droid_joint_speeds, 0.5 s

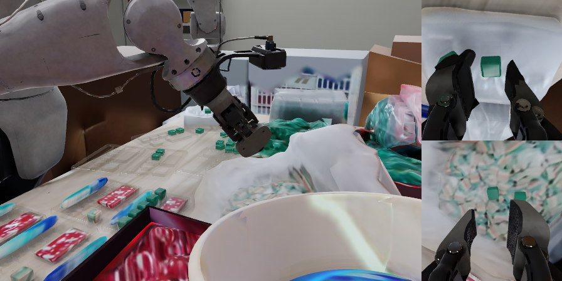R joints -49 -67 48 -91 -55 10 62, 535 -68 150, 55 32 -77, 50 -87 0, 30. L joints 147 53 -82 -99 18 -12 -1, 290 444 65, 0 0 -100, -93 -36 0, 26. Camera 627 -610 352, -28 90 -34, 96 30 -1

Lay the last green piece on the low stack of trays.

[0.00, 0.00, 0.00, 0.00, 0.00, 0.00, 0.00, 0.74, -0.11, 0.01, 0.04, -0.08, 0.00, -0.02, -0.02, 0.79]
